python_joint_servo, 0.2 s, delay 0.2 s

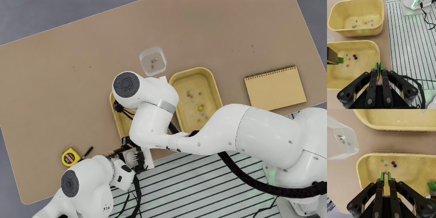R joints 49 29 0 -93 1 120 134, 448 100 60, -1 0 -100, -99 -10 1, 11. L joints -77 -36 51 -173 -9 171 75, 296 128 63, 8 -58 -81, -99 3 -12, 5. Camera 258 66 1251, 13 -4 -99, -33 -94 0
right.servo_j([0.847, 0.499, -0.001, -1.615, 0.013, 2.096, 2.337])
right.gripper.move(0.011)
left.servo_j([-1.353, -0.626, 0.891, -3.014, -0.155, 2.992, 1.315])
left.gripper.move(0.005)

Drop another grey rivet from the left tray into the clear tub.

right.servo_j([0.840, 0.486, -0.009, -1.591, 0.017, 2.059, 2.321])
right.gripper.move(0.000)
left.gripper.move(0.000)
